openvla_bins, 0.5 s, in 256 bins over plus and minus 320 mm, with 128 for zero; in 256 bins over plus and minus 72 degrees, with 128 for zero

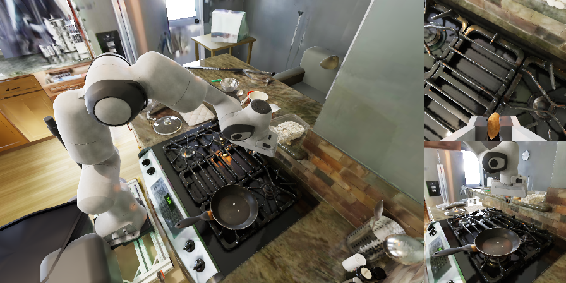R 171 43 873, 4 56 83, 90 34 -27, 10. Camera 872, 0 -71 -71

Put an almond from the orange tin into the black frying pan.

109 176 111 116 141 150 24
